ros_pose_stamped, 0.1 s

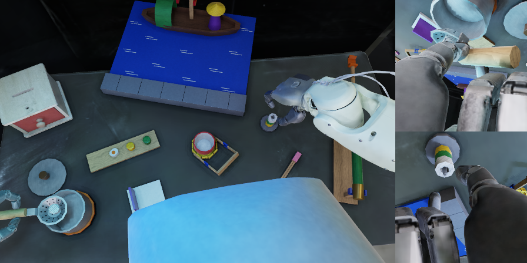R 477 -212 87, 0 0 -100, -98 -19 0, 34, tips -44 -74 199, -40 -115 198, -20 -77 98, -1 -80 91, 17 -86 81. L 267 436 154, 12 -35 -93, 98 17 7, 16, tips -43 86 193, -42 110 193, -20 75 101, 0 78 94, 18 84 83. Camera 173 44 791, 36 -4 -93, -11 -99 0
right_pose: {position: {x: 0.4766, y: -0.2122, z: 0.0871}, orientation: {x: -0.770, y: 0.638, z: 0.001, w: 0.001}}
right_gripper: {position: 0.0345}
right_thumb: {thumb_x: -0.0436, thumb_y: -0.0740, thumb_z: 0.1994}
right_index: {index_x: -0.0400, index_y: -0.1152, index_z: 0.1982}
right_middle: {middle_x: -0.0202, middle_y: -0.0769, middle_z: 0.0983}
right_ring: {ring_x: -0.0006, ring_y: -0.0800, ring_z: 0.0914}
right_little: {little_x: 0.0168, little_y: -0.0863, little_z: 0.0809}
left_pose: {position: {x: 0.2675, y: 0.4361, z: 0.1540}, orientation: {x: 0.639, y: 0.746, z: -0.094, w: 0.164}}
left_gripper: {position: 0.0156}
left_thumb: {thumb_x: -0.0427, thumb_y: 0.0858, thumb_z: 0.1930}
left_index: {index_x: -0.0423, index_y: 0.1100, index_z: 0.1934}
left_middle: {middle_x: -0.0203, middle_y: 0.0753, middle_z: 0.1006}
left_ring: {ring_x: 0.0005, ring_y: 0.0778, ring_z: 0.0945}
left_little: {little_x: 0.0183, little_y: 0.0839, little_z: 0.0829}

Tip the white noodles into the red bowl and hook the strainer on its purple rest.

right_pose: {position: {x: 0.4766, y: -0.2122, z: 0.0871}, orientation: {x: -0.770, y: 0.639, z: 0.001, w: 0.002}}
right_gripper: {position: 0.0364}
right_thumb: {thumb_x: -0.0435, thumb_y: -0.0743, thumb_z: 0.1993}
right_index: {index_x: -0.0399, index_y: -0.1149, index_z: 0.1981}
right_middle: {middle_x: -0.0203, middle_y: -0.0769, middle_z: 0.0983}
left_pose: {position: {x: 0.2703, y: 0.4322, z: 0.1518}, orientation: {x: 0.638, y: 0.745, z: -0.098, w: 0.168}}
left_gripper: {position: 0.0000}
